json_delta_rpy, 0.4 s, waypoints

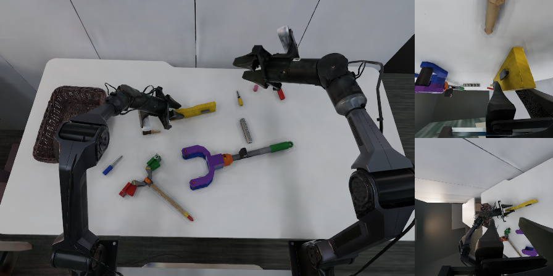R 445 -99 341, 42 77 -47, -3 -51 -86, 53. L 482 94 47, 17 -69 -70, 97 25 0, 37. Camera -9 15 903, 41 -3 -91, -1 -100 3

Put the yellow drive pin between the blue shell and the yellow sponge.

{"right": {"position": {"x": 45.7, "y": -24.3, "z": -133.9}, "rotation": {"roll": -29.3, "pitch": 0.8, "yaw": 2.6}, "grip": 0.38}, "left": {"position": {"x": -5.3, "y": 23.6, "z": 24.9}, "rotation": {"roll": 0.0, "pitch": -0.1, "yaw": -0.1}}}
